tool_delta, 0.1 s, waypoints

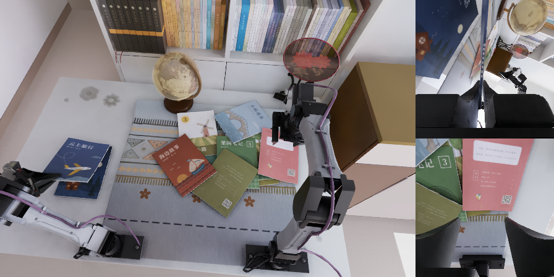R 289 791 448, 2 95 33, 100 0 -8, 70. L -507 844 332, 57 40 72, 9 -90 43, 5. Camera 966, 2 87 50, 100 -2 0

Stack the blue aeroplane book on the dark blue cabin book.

R500500500500501500499 L505497499495500495495
